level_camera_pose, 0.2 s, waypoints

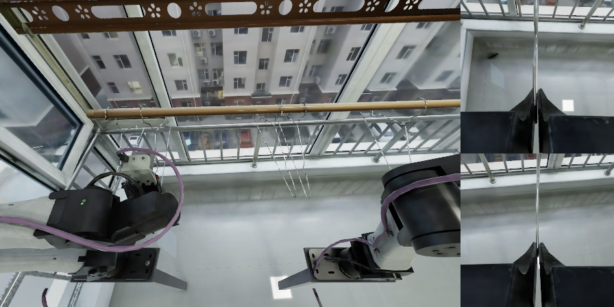R 487 471 203, 9 42 90, 100 -6 -7, 3. L -198 459 242, -2 47 88, 100 -4 4, 2. Camera 587, -1 78 63, 100 1 0
R622618301509542590600494493003 L451615310498547588600496504002

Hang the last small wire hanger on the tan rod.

R621618301507542591600498493000 L448613311496546589600500504000
